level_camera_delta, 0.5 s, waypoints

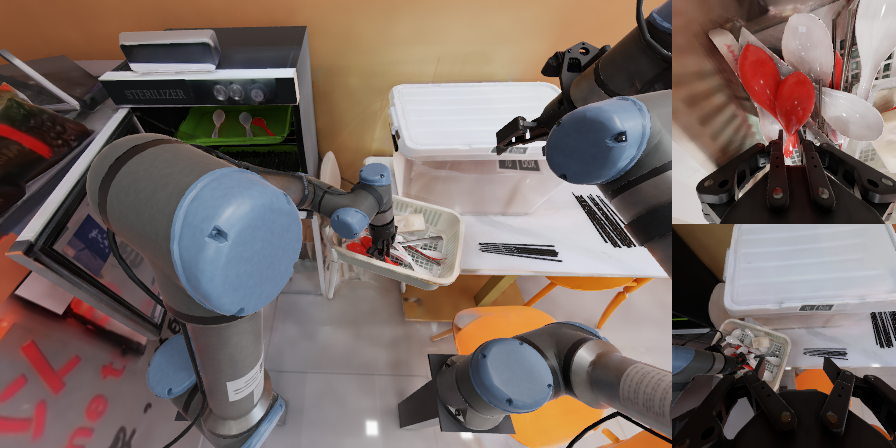R 379 344 475, 1 88 47, 100 1 -5, 88. L 138 717 460, 17 98 -12, 63 -2 78, 22. Camera 760, -2 77 64, 100 2 0

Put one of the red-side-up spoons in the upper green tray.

L500500500500500500478
